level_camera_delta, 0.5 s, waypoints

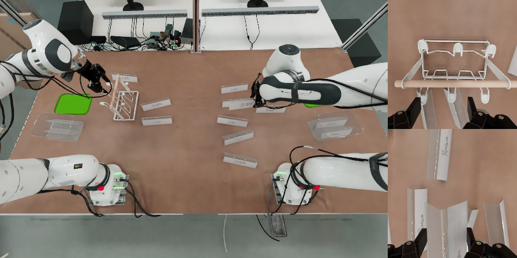R 337 757 452, 1 100 -1, 12 -1 -99, 61. L -485 687 509, 17 99 1, -1 0 100, 70. Camera 936, -1 94 35, 100 1 0

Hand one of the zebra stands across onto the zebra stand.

R408485530501502501460 L594493523500495495499
